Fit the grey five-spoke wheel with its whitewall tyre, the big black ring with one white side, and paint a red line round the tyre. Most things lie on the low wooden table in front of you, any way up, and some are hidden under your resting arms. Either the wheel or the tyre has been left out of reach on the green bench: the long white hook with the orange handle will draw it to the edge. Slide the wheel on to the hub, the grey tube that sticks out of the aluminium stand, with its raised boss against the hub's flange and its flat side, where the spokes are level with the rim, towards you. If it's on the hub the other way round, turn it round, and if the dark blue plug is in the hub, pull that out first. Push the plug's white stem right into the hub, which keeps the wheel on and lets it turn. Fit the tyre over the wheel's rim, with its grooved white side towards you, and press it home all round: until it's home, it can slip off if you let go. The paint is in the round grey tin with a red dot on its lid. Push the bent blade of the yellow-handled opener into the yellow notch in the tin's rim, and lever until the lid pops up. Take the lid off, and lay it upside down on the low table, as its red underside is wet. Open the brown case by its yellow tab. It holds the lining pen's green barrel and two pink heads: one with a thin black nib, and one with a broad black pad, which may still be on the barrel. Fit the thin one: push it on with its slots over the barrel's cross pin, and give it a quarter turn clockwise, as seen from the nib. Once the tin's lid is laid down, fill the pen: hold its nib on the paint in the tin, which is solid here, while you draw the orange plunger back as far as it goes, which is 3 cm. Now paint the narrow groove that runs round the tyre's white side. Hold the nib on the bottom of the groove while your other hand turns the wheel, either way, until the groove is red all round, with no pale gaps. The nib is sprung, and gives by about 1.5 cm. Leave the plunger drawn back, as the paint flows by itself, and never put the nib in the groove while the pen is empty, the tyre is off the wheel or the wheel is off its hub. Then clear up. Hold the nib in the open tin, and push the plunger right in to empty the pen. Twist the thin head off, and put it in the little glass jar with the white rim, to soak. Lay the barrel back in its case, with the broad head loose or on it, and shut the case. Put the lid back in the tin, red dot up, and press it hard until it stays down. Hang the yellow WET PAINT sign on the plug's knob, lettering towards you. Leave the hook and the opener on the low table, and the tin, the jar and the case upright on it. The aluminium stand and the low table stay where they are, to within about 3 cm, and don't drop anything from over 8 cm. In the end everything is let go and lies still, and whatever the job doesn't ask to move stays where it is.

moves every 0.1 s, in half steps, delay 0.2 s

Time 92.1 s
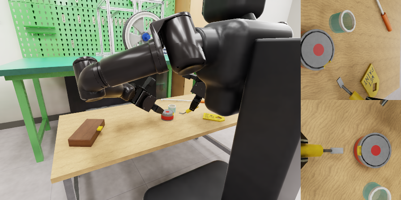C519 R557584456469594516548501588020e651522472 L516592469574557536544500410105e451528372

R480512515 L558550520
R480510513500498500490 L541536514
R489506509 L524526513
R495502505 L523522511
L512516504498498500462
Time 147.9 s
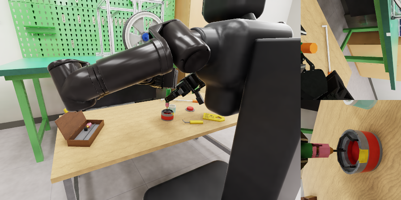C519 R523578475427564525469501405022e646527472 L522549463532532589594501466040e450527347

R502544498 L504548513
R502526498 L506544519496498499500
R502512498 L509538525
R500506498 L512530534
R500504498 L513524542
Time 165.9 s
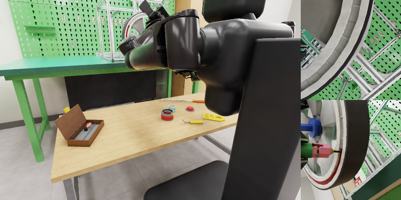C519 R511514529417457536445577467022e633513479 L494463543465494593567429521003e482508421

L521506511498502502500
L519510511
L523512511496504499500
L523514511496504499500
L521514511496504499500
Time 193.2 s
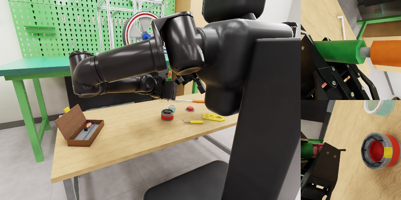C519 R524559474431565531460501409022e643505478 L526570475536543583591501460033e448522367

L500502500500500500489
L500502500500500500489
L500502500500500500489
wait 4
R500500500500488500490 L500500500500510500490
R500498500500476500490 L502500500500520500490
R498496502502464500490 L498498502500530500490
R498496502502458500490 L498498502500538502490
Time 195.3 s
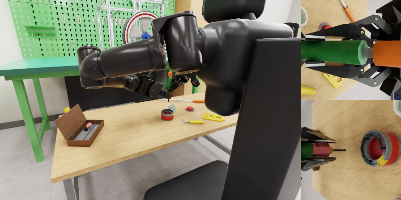C519 R525560472432565467544501410022e644500478 L528571473586544526529500404022e450519378

L500504500500490500490
L502510498
L502510500
L500514500
L500516500
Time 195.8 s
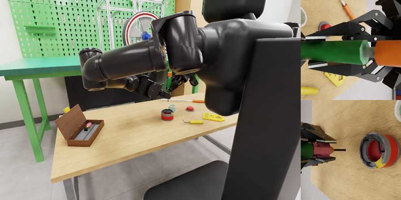C519 R524560473433566467545501411022e643501478 L528572474585543530533501406022e451521380

L500518500
L500520500
L498524498
L500516500
L502506500
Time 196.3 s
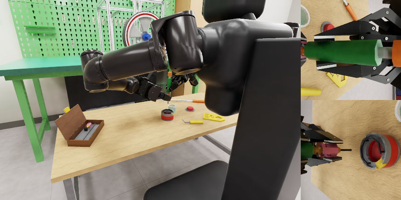C519 R524559473432565466546502411022e643501478 L527576474585543530533501406022e452522380

hold
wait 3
R510486501500504500490 L500510516493486509490
R518472500500508500490 L494522531485472518490
R562478502500522500490 L507514549480458532490
R600492503500534500490 L515510569474446541490
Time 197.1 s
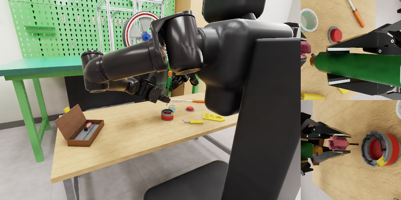C519 R526557473432566468543501410022e649500476 L526580478578550537544498410022e453521383

R619504500498538498490 L525492556482460532490
R616502495498536498490 L518488543489474523490
R585502495500526500490 L505494523492486511490
R555502497500518500490 L503494510
R525502495498508500490 L496496503
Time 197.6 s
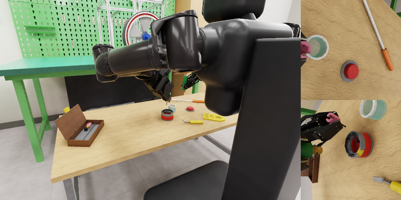C519 R552556474425566490514501401022e670499464 L529582489548573548571499430022e457517395

R508502497
hold
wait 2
L510502513
L523506525
L539514542
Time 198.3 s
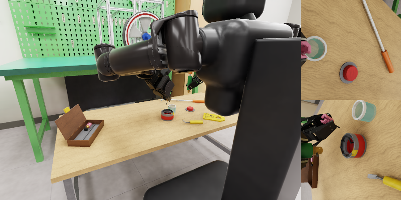C519 R554556474425566492511500401022e675499459 L529582491548574548572499430022e460517398

L546518551
L535526539
L521532525
L505540509
L502540498
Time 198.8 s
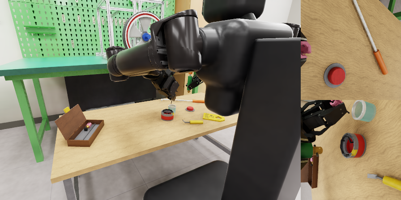C519 R554556474425566492511500401022e675499459 L537586500548573549572500430022e467519406

L499540496
L501536496
L501522496
L501510496
hold
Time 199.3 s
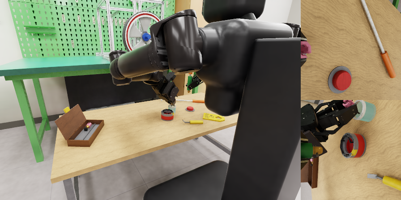C519 R554556473425566492511500401022e675499459 L537594500548574548572499431022e469523407

hold
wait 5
L500500500502500500514
L500500500502500500513
L500502500500500500510
hold
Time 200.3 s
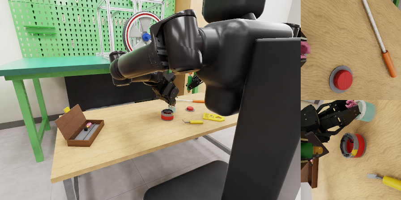C519 R554556473425566492511500401022e675499459 L538594500548573549572499430031e469523407

hold
hold
hold
L500482500
L500466500
L501434496505504495500
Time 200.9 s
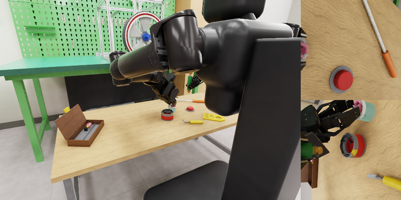C519 R554556473425566492511500401022e675499459 L538594500548574548572499430033e467522406

L501412492508508489500
L502406470516522472507
L508408453524532457507
L500422439523534451505
L505426436523536449500
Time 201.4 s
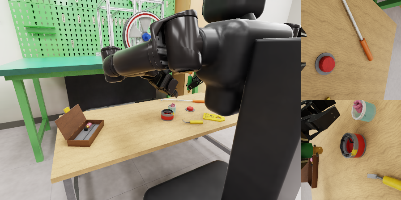C519 R554556473425566492511500401022e675499459 L539574494568557546560494420039e461520399

L500424439525536449500e487548444
L498426441523536449500e501554460
L497428447523532449500
L499428449523532449500
R502500500 L501450462517524464500
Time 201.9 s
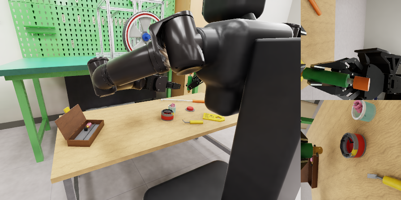C519 R554556473425566492511500401022e675499459 L541552477597509523524495403040e457529386

L501466478511514475500
L499482490504506488500
L498494500
hold
L498496502
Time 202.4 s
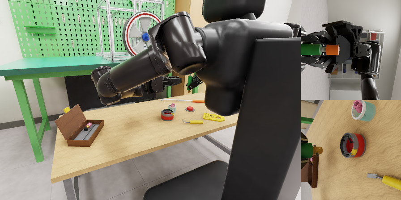C519 R555556473425566492511500401022e676499459 L542545471599489510510499401040e460535386

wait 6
L526496501503500496500
L550492503503500492500
L564492501501502492500
L562494502
L552496501
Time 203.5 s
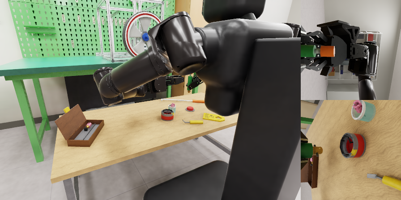C519 R555556474425566492511500401022e676499459 L549543472598485511511500401040e462537387

L544496500
L526498499500500500470
L512500500500500500470
L504502499500500500479
L502502500500500500489
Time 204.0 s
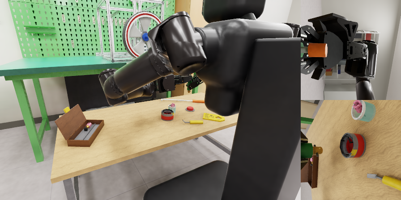C519 R555556474425566492511500401022e676499459 L557541473598484511511500401022e465538390

L502502500500500500489
L502502500500500500489
hold
L502502498
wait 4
R500500500502500500515
R500500500502500500515
R500500500500502500512
hold
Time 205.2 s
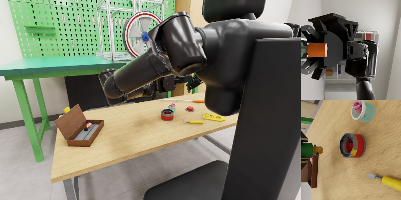C519 R555556473425566492511501401032e676499459 L557542473598484511511500401022e465538390

hold
hold
hold
R516486502
R530472504
R536478517497514496500 L484506496496498503490
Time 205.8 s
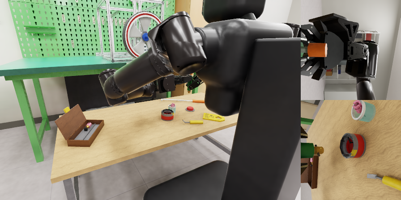C519 R556556473425566492510500401035e676499458 L557542473598484511511500401022e464538389

R539492527491526491500 L467512490491494509490
R527528540482544481540 L428524478481486518490
R513554552477560475540 L403530469475480523490
R507568549473562472534 L388534463471478524490
R511572550473562472516 L388532461471478524490
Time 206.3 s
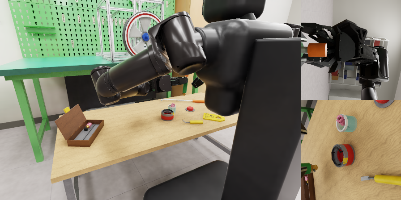C519 R564559481434575506478489403065e677498457 L545547469598497521521489403022e457532380

R511574550473562472506 L388532461470478526490
R509574550471564474500 L388532461470478526490
R509574550471564474500 L388532463470476526490e482454421
R511576550473564472500 L386532462471476524490e489460428
R511576550473564472500e443540533 L386528462471476524490
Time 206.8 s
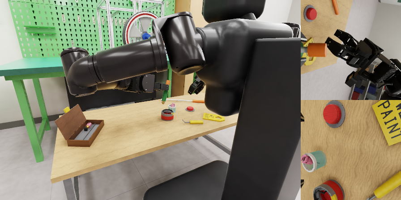C519 R566576493462591516425480436080e664502468 L516557459589527537544470415022e447518359

R512576548473564472500e440546528 L386532464470476526490
R510574548473564474500 L385528466472478527490
R508572547473564474500 L386528464471478524490
R507554539481548479500 L381530466471476524490
R506540527488534486500 L379530468472474527490
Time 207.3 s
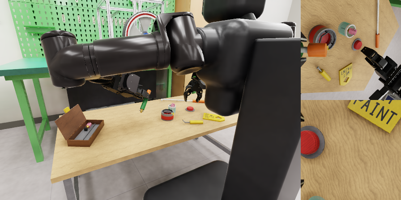C519 R569594505493600506400494492080e650509475 L489567449572556541566461436022e445509347

R504520515495516493500 L380530466472476527490
R503508506498504498500 L381528466470476526490
L383528466471476524490
L383528466471476524490
L384530464471476524490
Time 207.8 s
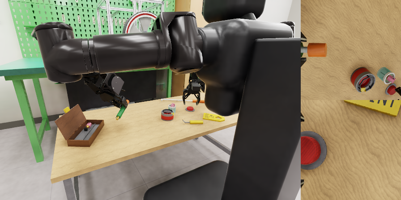C519 R570599508500600500400500507080e643513477 L459576439547581534586465463022e445506346

L388532465471476524490
L392532465471476524490e499516536
L394530464471478522490e500518542
L425524474480482513490
L450518481485486510490
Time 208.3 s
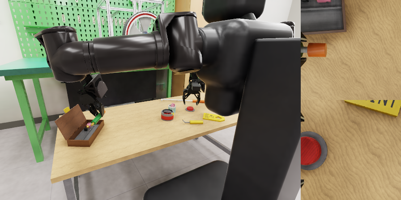C519 R570599509500600501400500507080e643513477 L429585429521596517597481489022e444507353

L475508491491494505490
L492500499
hold
hold
hold
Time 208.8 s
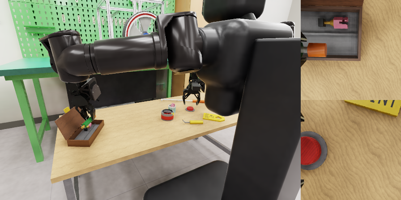C519 R570599509500600501400500507080e643513477 L423587427516598511599484496022e445509358

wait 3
L496518512
L493538525
L494554527
L495560524
L501554510
L504546499
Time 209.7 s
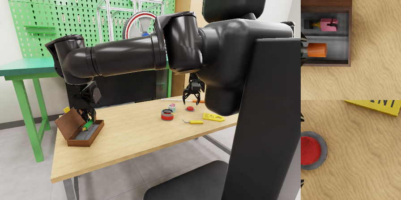C519 R570599509500600500400500507080e643513477 L422595433516598512599484495022e445512363

L505538495
L506532499
L504518499
L502508500
hold
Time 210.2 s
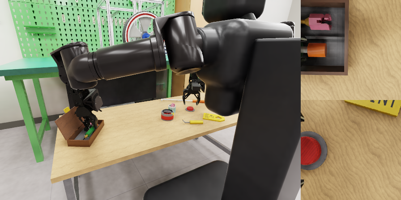C519 R570599509500600500400500507080e643513477 L423604433516598511599484496022e446516365

hold
hold
hold
L500502498500500500514
L500502498500500500508
L502500498500500500505
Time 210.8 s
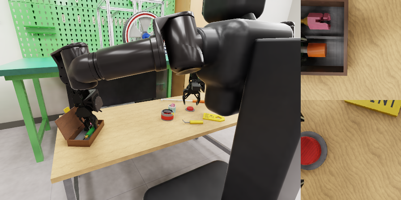C519 R570599509500600500400500507080e643513477 L422604433516598511599484496023e446516365

hold
hold
hold
L496480499
L492462499
L486436502506500501500
